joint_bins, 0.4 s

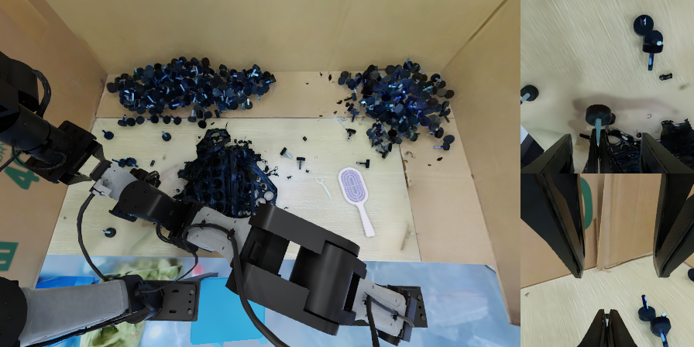R joints 68 133 80 41 4 1, 244 336 113, 42 89 -20, 90 -43 0, 4. L joints 22 92 79 -76 -1 -41, 263 359 149, 0 2 -100, 89 -45 -1, 44. Camera 91 1 607, 34 2 -94, 2 -100 -1

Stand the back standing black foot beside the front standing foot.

128 128 128 128 128 128 0 128 128 128 128 128 128 116
